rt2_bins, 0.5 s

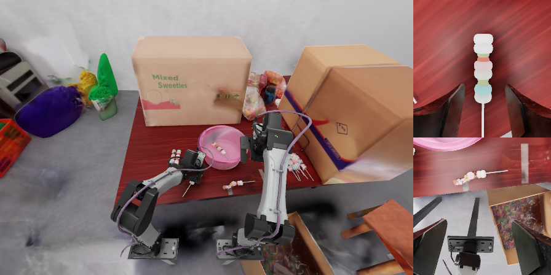R 282 -235 303, 47 1 -88, 0 -100 -2, 87. L 335 27 54, 52 -28 -81, -47 -88 0, 54. Camera -104 -23 889, 65 -1 -76, 1 -100 2

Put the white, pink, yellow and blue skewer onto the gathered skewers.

0 128 128 128 128 128 128 0 127 128 113 128 128 128 97
